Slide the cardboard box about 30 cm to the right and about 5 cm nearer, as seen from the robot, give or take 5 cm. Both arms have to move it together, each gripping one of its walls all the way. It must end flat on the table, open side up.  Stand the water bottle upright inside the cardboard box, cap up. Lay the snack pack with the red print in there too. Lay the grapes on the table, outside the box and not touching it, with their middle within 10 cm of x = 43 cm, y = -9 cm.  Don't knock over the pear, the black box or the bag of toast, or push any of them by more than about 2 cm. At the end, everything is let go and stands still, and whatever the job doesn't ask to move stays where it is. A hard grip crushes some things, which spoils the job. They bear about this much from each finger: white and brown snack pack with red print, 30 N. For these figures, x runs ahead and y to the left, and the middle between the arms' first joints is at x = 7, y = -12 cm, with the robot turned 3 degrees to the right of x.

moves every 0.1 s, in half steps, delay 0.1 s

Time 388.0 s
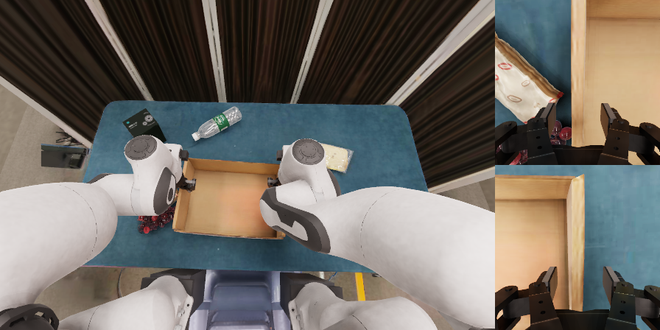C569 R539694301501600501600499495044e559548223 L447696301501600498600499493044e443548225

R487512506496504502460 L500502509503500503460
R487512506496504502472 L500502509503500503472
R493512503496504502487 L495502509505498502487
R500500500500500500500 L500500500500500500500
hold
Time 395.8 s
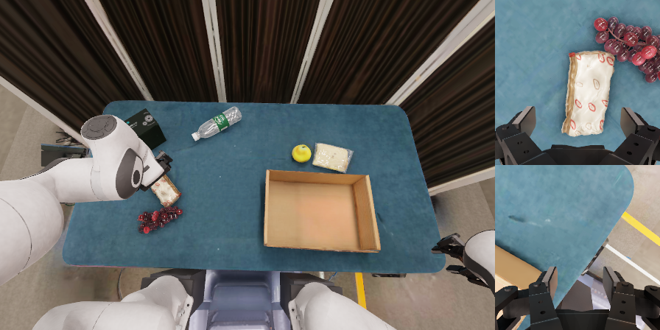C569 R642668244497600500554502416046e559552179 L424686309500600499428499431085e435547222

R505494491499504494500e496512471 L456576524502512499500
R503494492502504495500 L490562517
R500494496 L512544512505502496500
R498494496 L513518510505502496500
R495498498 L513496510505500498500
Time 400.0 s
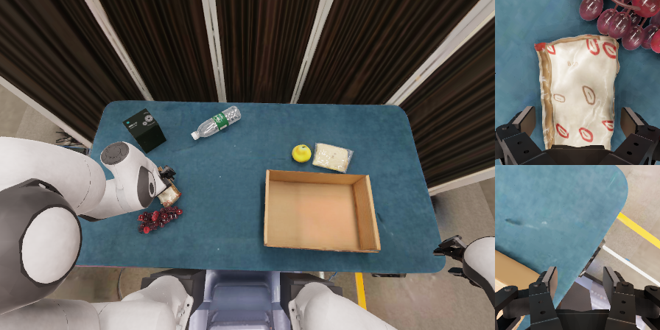C569 R642667243499600500552500414046e559553175 L422713308500600501424501435085e434555249

L498530516
L499524512
L499518507
L499518507
L499518507
L499518507
L499518507
L499518507
L500516509
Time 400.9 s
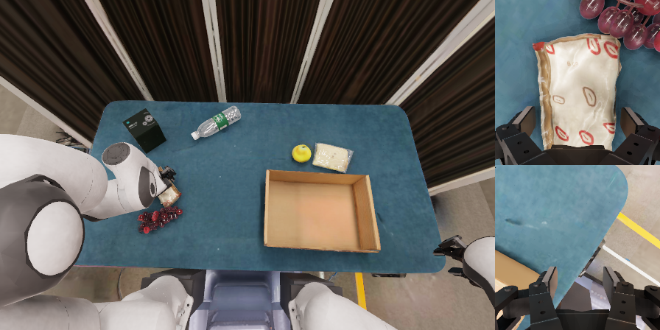C569 R642667243499600500552500414046e559553175 L422714308500600501424501435085e434556251

L500512509
L499508507
L500502504
hold
L500496500
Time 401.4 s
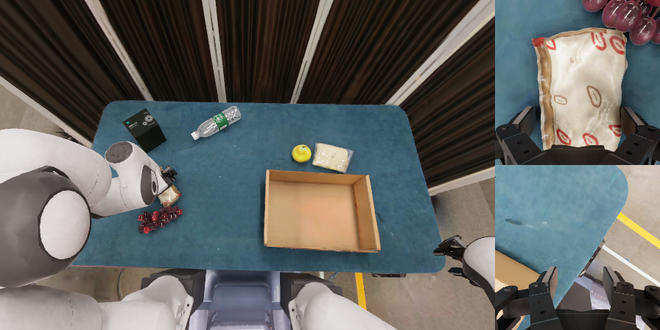C569 R642667243499600500552500415046e559553175 L422716309500600500424500435085e434558253

L499494498
L501494497
L501494497
L501494497
L501494497
L501494497
L501494497
L501494497
L501494497
L501494497
L501496497
L501496497
L500498496
L500498496
L500500496
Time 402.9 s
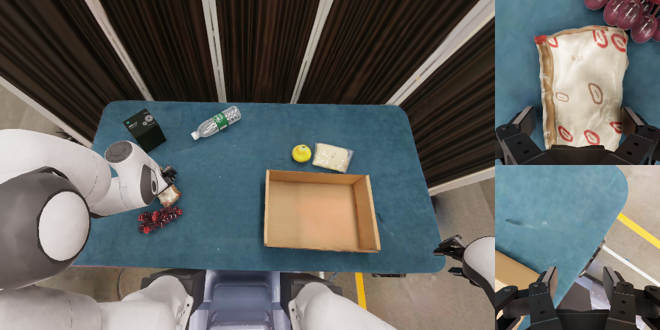C569 R642667243500600500552500415046e559553175 L422715309500600500424500435085e434557253

hold
hold
hold
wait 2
L500500500500500500490
L500500500500500500490
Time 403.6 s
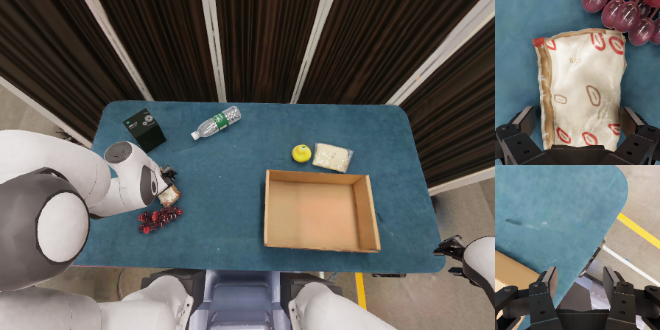C569 R642667243500600500552500415046e559553175 L422715309500600500424500435084e434557252

L500500500500500500491
hold
L500462500
L501422502499498503500
L499382503
L497352503
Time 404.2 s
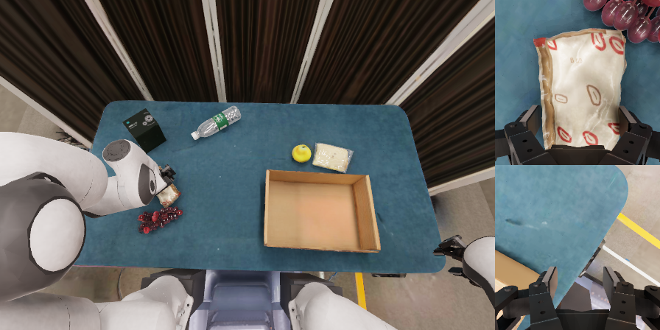C569 R642667243500600500552500415046e559553175 L422712309500600500424500435075e434555248

L499372503
L498408496
L502458495
L503496497498500501500
L504512498
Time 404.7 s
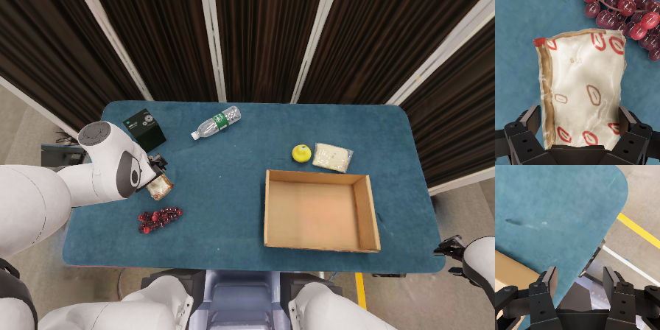C569 R642667243500600500552500415046e559553175 L421692311501600502425501434075e434548229

L503514501
L502512504
L500512504
L500512504
L500512504
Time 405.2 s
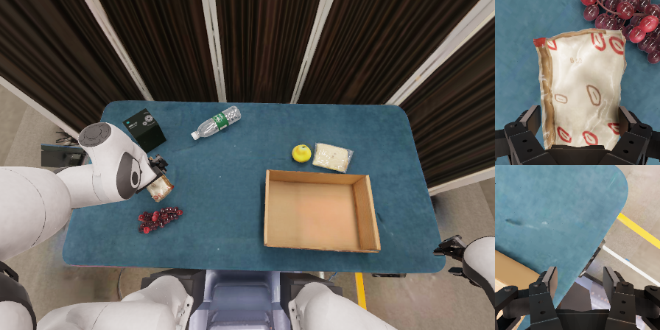C569 R642667243500600500552500415046e559553175 L422693310501600501424501435075e434548229

L498510505
L497508508
L496504511
L496500511
L497498508
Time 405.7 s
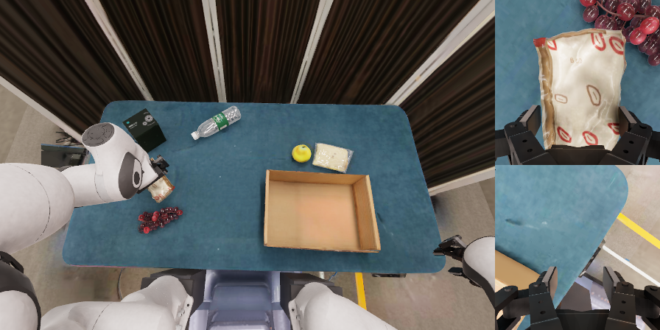C569 R642667243500600500552500415046e559553175 L422694310500600500425500434075e434549231

L499498503
hold
hold
hold
L506468495
L514436492
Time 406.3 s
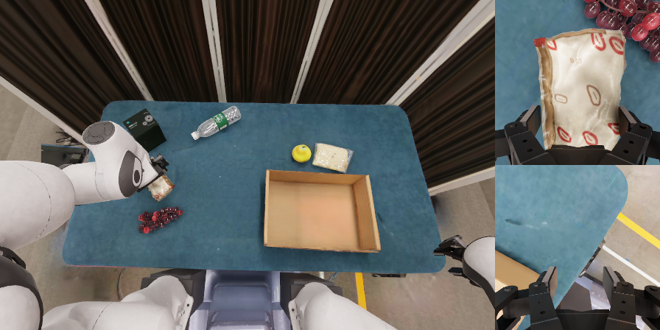C569 R642667243500600500552500415046e559553175 L422694311500600500425500434075e435548229

L547402483502504499500
L583374474504508498500
L635388464503516497500
L671414452503524497500
L690452446501528497500
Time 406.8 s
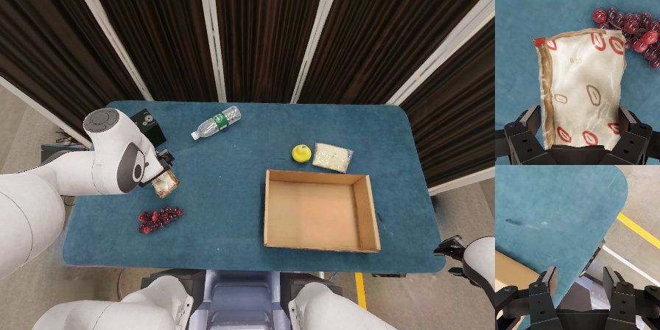C569 R642667243500600500552500415046e559553175 L436679311499600500421499439075e436547219

L695480446499528498500
L693496447497528497500
L690498450496528495500
L687498452496528495500
L686498456496526495500
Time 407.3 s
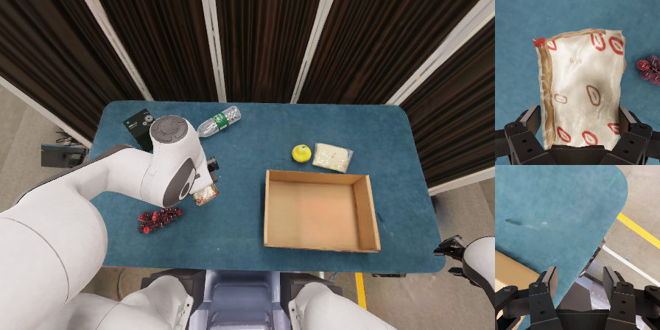C569 R642667243500600500552500415046e559553175 L472677303498600501410499457075e440547213

L689498462494526496500
L690500465493528499500
L693504466493528499500
L693506466490528498500
L693506466490528498500
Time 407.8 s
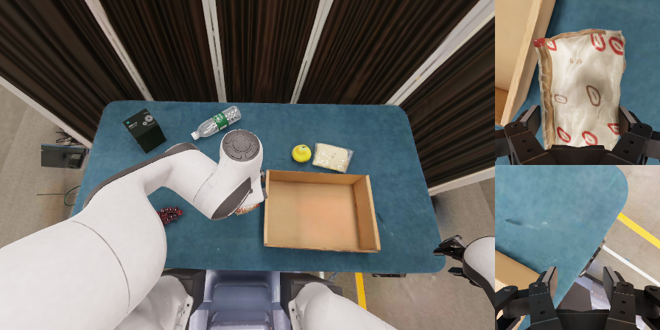C569 R642667243500600500552500414046e559553175 L507676296499600503403500475075e447548218

L691506467491528500500
L690506470494528501500
L690504470495528502500
L689512472495528502500
L689520472495528502500
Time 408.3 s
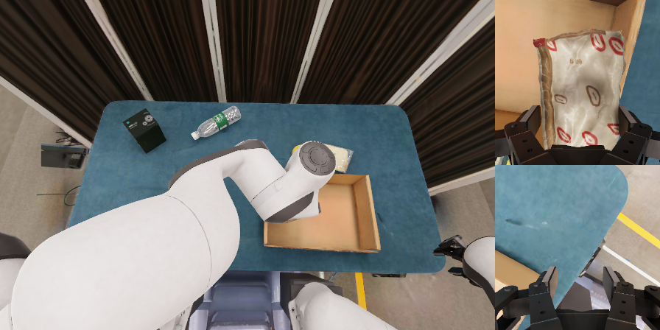C569 R642667243500600500552500414046e559553175 L539676290500600502400500491075e458551230

L682548476494524501500
L675574479496520500500
L637612483496512500500
L606638488496506502500
L564642496
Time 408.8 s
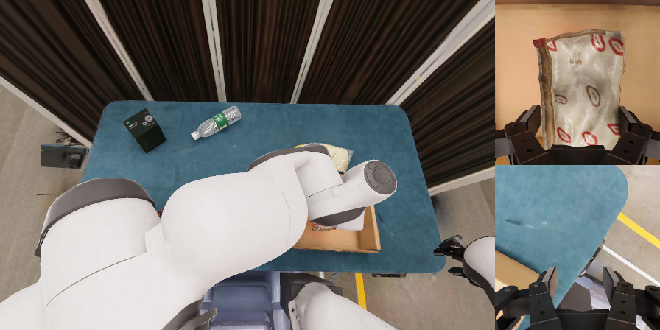C569 R642667243499600500552500414046e559553175 L569687285500600502400500505075e474563244

L535634504
L517602510
L509572511
L511542510
L512522508
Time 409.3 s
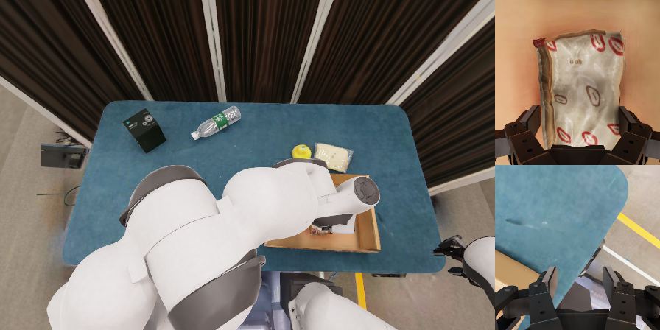C569 R642667243499600500552501415046e559553175 L573713284498600500400498505075e486577253

L515510504
L515508504
L512510503
L512510503
L509508500
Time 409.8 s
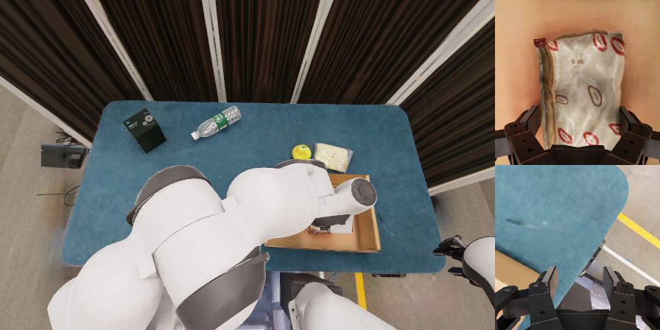C569 R642667243500600500552501415046e559553175 L573714284498600501400498505075e487578254

L505504498498500496500
L505504498
L505504498
L505504498
L505504498
L505504498
L505504498
L504504498
L504502498
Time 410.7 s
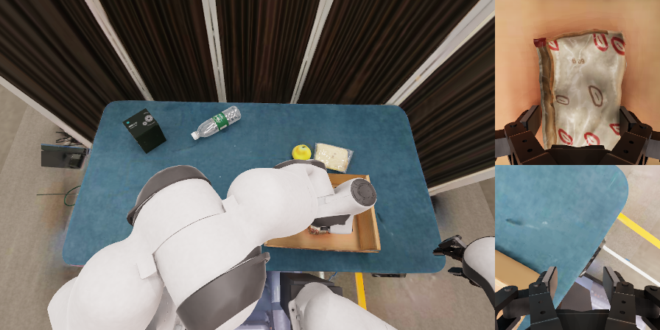C569 R642667243499600500552501415046e559553175 L573714284499600501400499505075e487578254

L504502498499500498510
L504502498499500498510
L492462493496502500509
L478418486494502501500
L470360492
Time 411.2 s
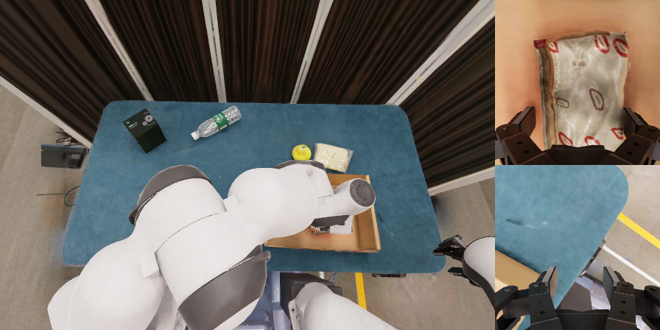C569 R642667243499600500552501415046e559553175 L574714284500600500400500505085e485576253

L458312495496500502500
L424298516497488497495
L393306530497476493495
L356358551492454488500
L332406564488438483500
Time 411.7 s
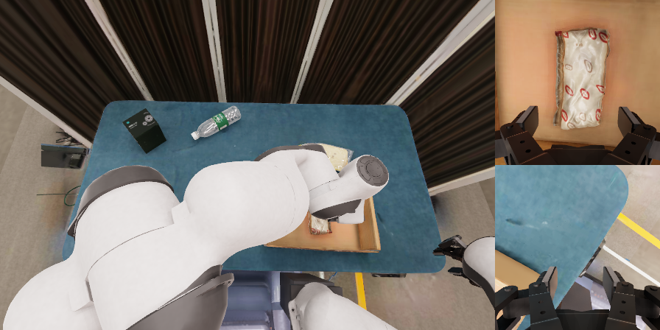C569 R642667243499600500552501415046e559553175 L568685291507600498401507492080e473564248

L323450570487428482500
L330476571488426477500
L338486568488426477500
L345484565488428477500
L351478564488428477500
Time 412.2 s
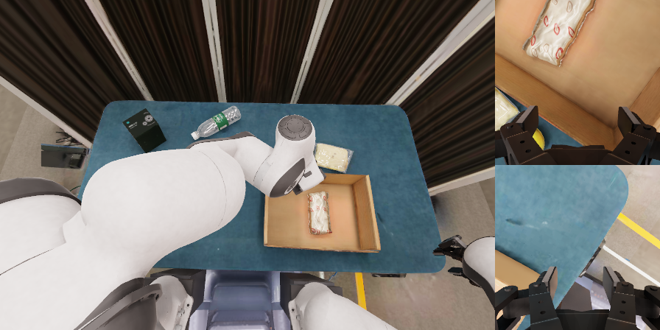C569 R642667243499600500552501415046e559553175 L540682309524597497419518445080e458555243

L356474564488428477500
L358470565487428475500
L363470566487428475500
L369472569486428473500
L378474574485428472500
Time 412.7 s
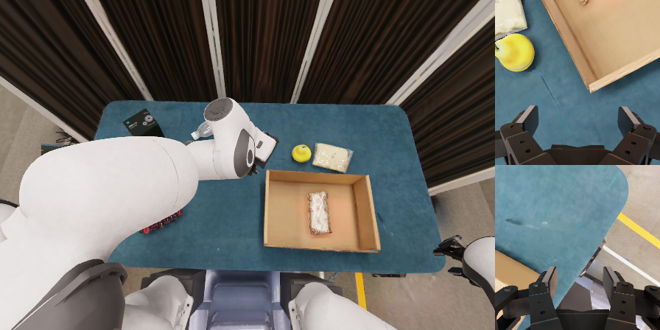C569 R642667243499600500552501415046e559553175 L516681325537593503454521413080e451553242

L384476578484426470500
L389476585483426468500
L389476589483426468500
L390478593483426466500
L391482595485426465500
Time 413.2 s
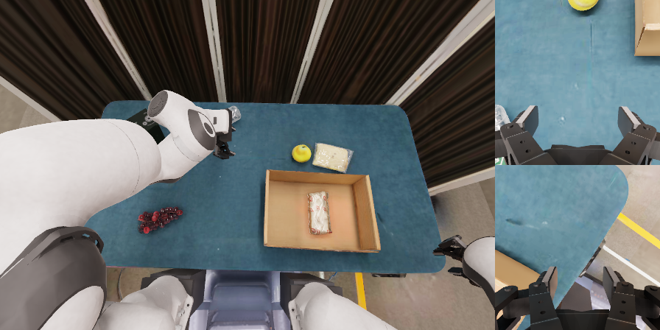C569 R642667243499600500552501415046e559553175 L487679344548586519511515402080e444554245

L394484596485428465500
L398490596485434465500
L404494598487438466500
L418506591492458473500
L429518586497474479500
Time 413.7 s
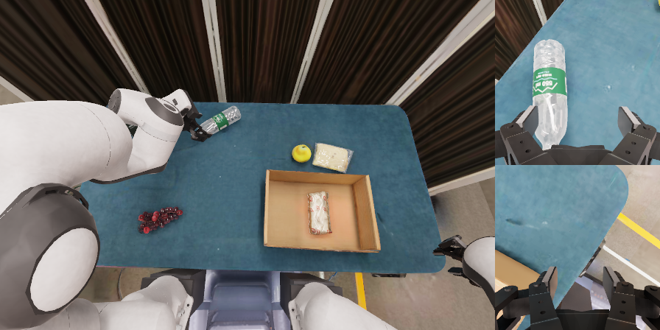C569 R642667243499600500552501415046e559553175 L462680360548581534554503416080e439557252

L469532568502490486500
L504542553504498489500
L532532532505502491500
L541516519506504493500
L535494504505504496500
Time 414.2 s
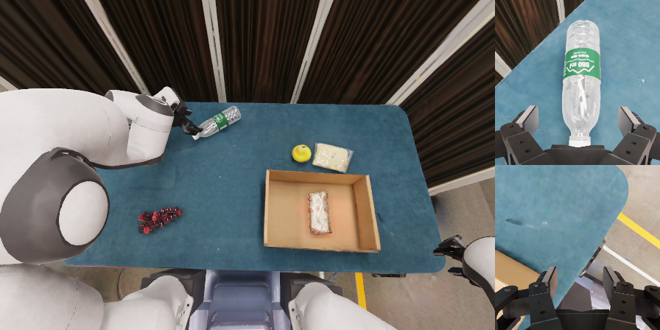C569 R642667243499600500552501415046e559553175 L456689367548580535559500419080e436562261

L527474492503504497500
L521468493505504496500
L518468492505504496500
L518468492505504496500
L518468492505504496500
L518468492505504496500
L518468492505504496500
L518468492504504494500
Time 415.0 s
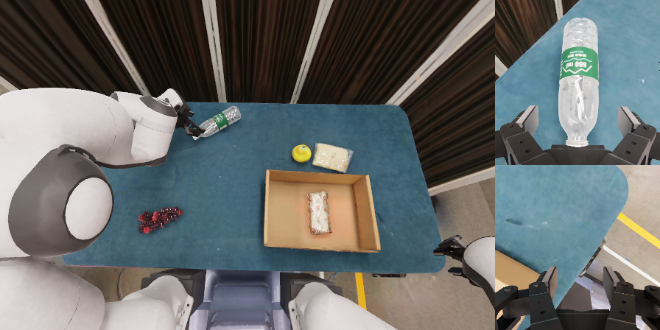C569 R642667243499600500552501415046e559553175 L457690368548580535558501418080e436563262

L516474491502502495500
L511484491
L505494491
L502502495
L500506500
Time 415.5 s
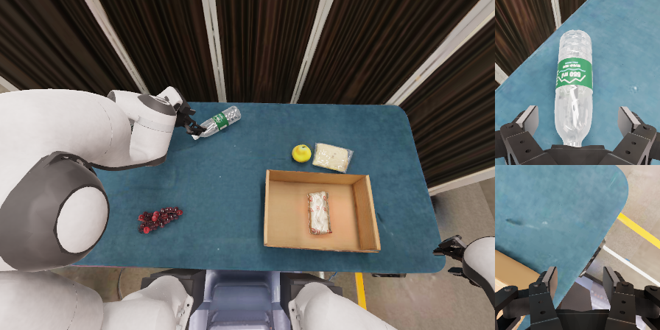C569 R642667243499600500552501415046e559553175 L459686366550579535557500418080e436561259

L499504503
L498504505
L498504505
L498504505
L498504505
L498504505
L498504505
L498502505
L498502505
L498502505
L498502505
L498502505
L498504505
L512532527
L526560550503500501500
L544594564
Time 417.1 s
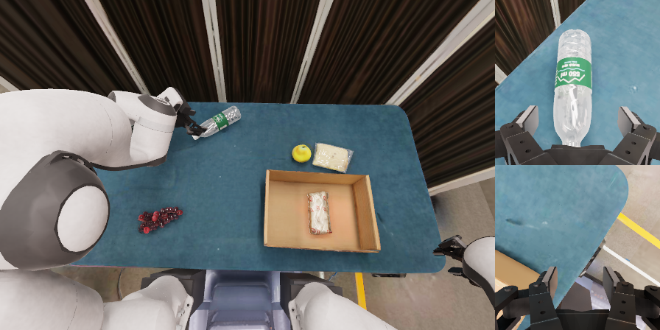C569 R642667243499600500552501415046e559553175 L460687367551579535557500418080e436563261

L559620572
L558618562
L553602551
L539572537
L528544529
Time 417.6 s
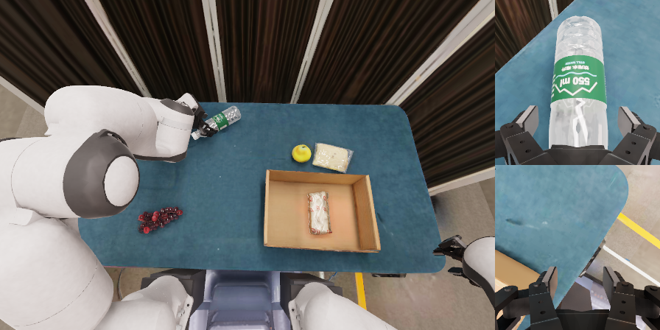C569 R642667243499600500552501415046e559553175 L469708376552578534556499417080e437576275

L518520520
L514510516
L509504511
L510502507
L506498499502500504460
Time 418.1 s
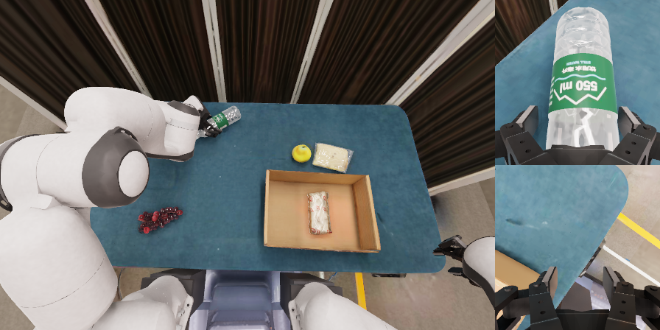C569 R642667243499600500552501415046e559553175 L471711378552578535557499418080e438581279

L504494494500502504460
L504492494500502504460
L503492492500502504460
L503492492500502504460
L503492492500502504460
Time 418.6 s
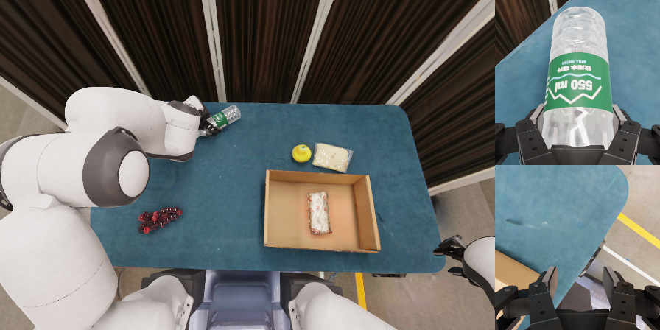C569 R642667243499600500552501415046e559553175 L471711378552578535557499418061e438581279

L503492492
L503492492
L503492492
L503492492
L503492492
L503492492
L503492492
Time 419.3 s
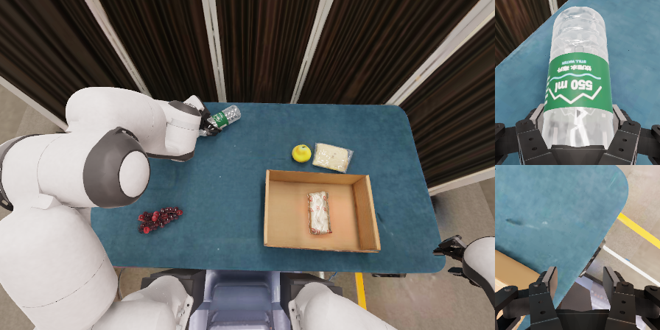C569 R642667243499600500552501415046e559553175 L471711378551579535556501417061e438581279

L501494493
L498494495
L496494500
L495494502
L495494504
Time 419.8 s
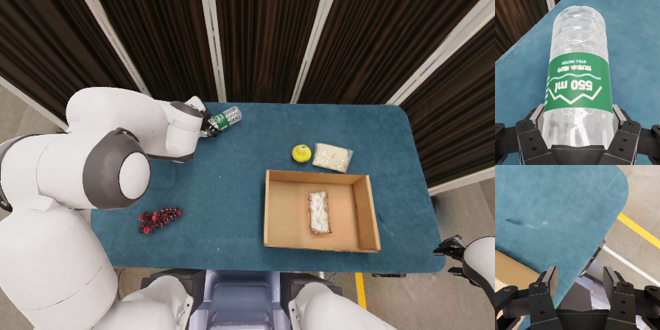C569 R642667243499600500552501415046e559553175 L472711377551579534555500417061e439580278

L496494506
L496494506
L498494505
L500494504
L502494504
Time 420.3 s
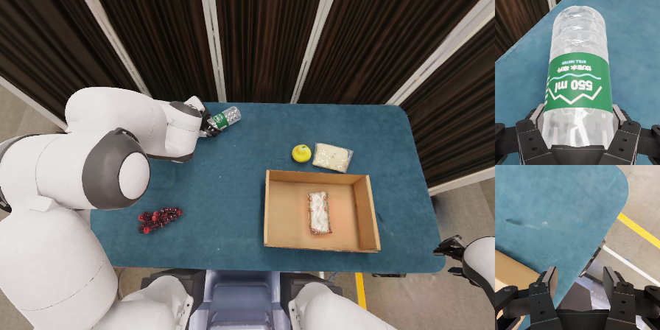C569 R642667243499600500552501415046e559553175 L471711377550579534556500417061e439580278

L502496504
L503498503
L503498503
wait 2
L502468495
L501436488497498499490
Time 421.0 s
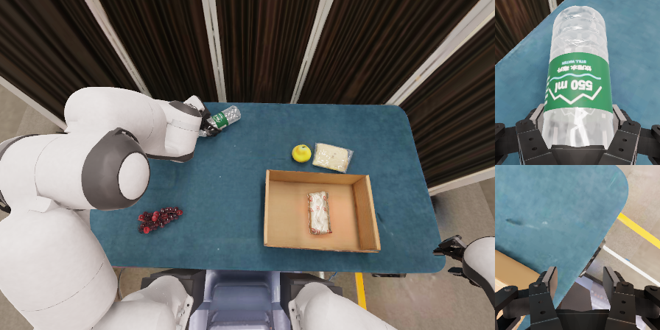C569 R642667243499600500552501415046e559553175 L471710377550579534556500417061e439578276

L502386486488490497490
L501346482480482494490
L505334476464464488490
L508340470454452485490
L508392468463462490490
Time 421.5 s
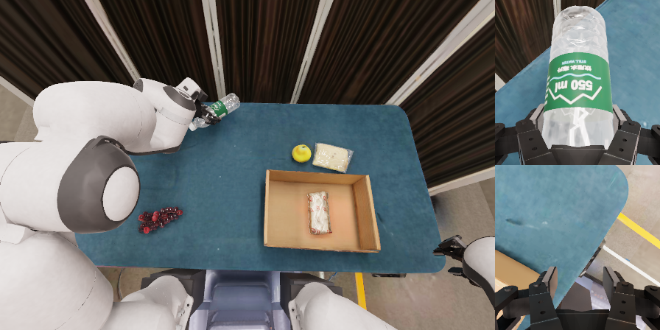C569 R642667243499600500552501415046e559553175 L472686377550581530568484428061e441568267

L518412457458458490490
L528424446453454488490
L545428429445448485490
L558424419445444485490
L572432406444442483490
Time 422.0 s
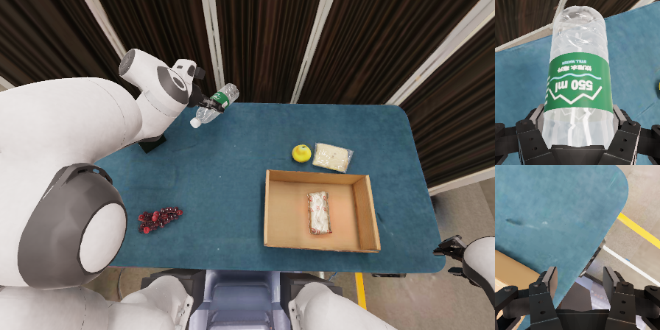C569 R642667243499600500552501415046e559553175 L477671369550584520582461457061e443559255

L580442399444442483490
L583458393444442483490
L583470393444442483490
L582478393444442483490
L582478395445442481490
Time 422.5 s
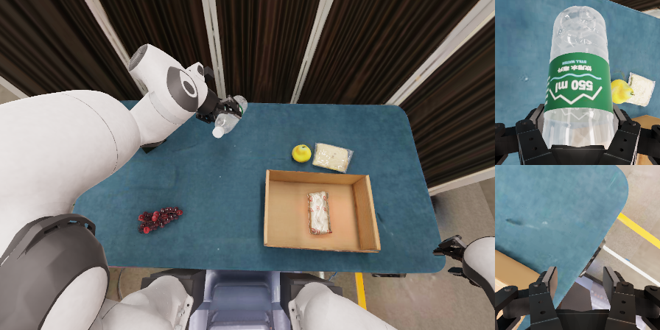C569 R642667243499600500552501415046e559553175 L494661349554584506582445514061e445553242

L586474398446440478490
L589470401446440478490
L591466400446438478490
L592464402446438478490
L591464400446438478490
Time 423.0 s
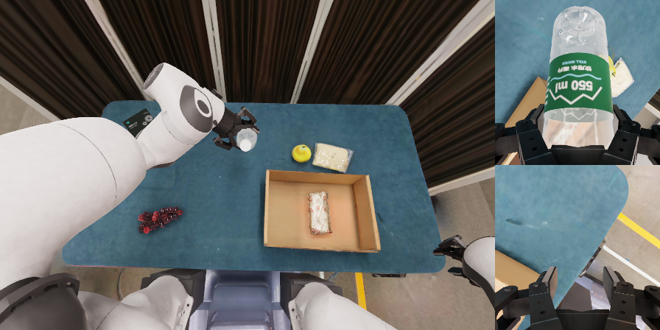C569 R642667243499600500552501415046e559553175 L508659331561579498564451559061e445550233

L589464401446438478490
L588466402446438478490
L587468404446436478490
L587474406449436479490
L587482406450438481490
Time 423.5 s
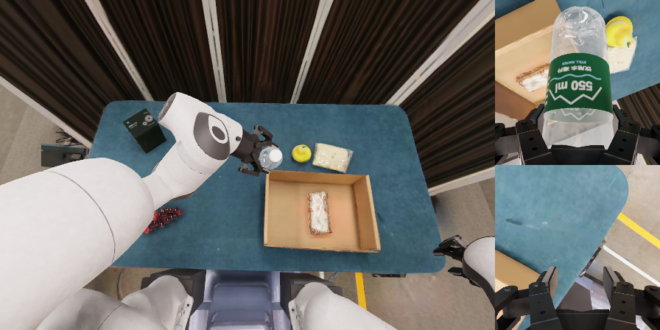C569 R642667243499600500552501415046e559553175 L527654310573568496526478594061e445547222

L591512405455444483490
L595540405459452487490
L583584426476468491490
L571616448489482496490
L546632486497492499490
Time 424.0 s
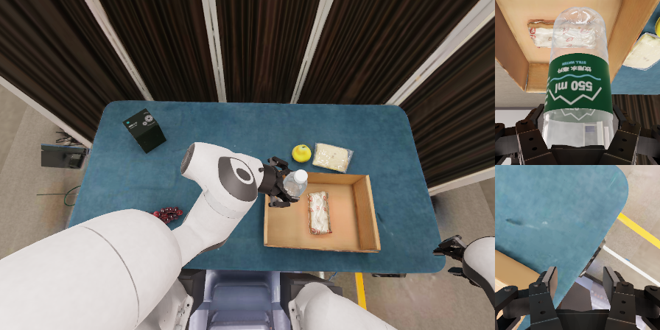C569 R642667243499600500552501415046e559553175 L543661290579561500500501600061e447548219

L528642514
L518626531
L518604540
L518576540505494498490
L517556538505494496490
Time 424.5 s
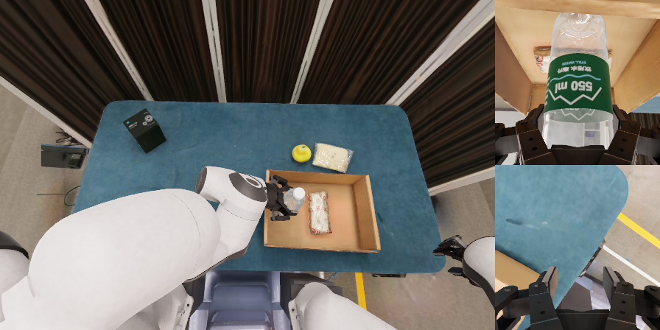C569 R642667243499600500552501415046e559553175 L544682288579562498500503600061e455551232

L517540532505494496490
L515530528505496498490
L516522526505496498490
L513518525505496498490
L512514521
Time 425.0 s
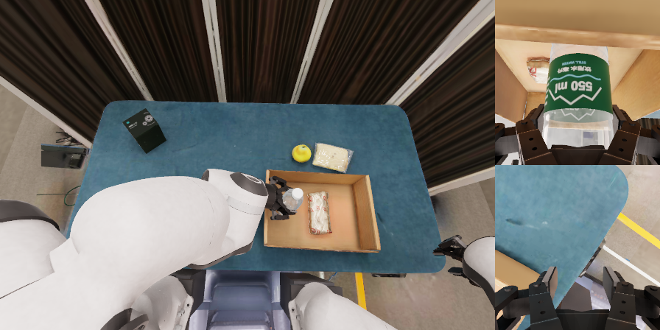C569 R642667243499600500552501415046e559553175 L544686289579562499499502600061e458553237

L507510516
L507510516
L507510516
L507510516
L507510516
L507512515
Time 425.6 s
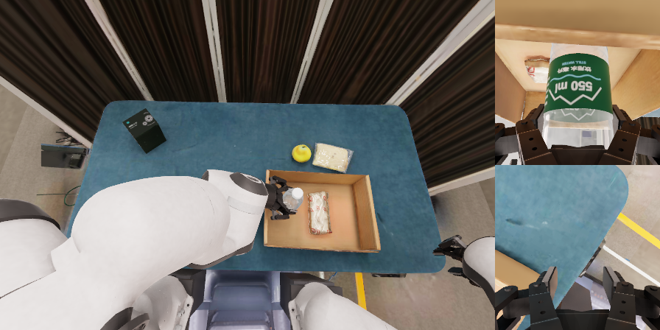C569 R642667243499600500552501415046e559553175 L544686289579561501498501600061e458553237

L506512513
L505510511
L503506507
L500504504
L499504503
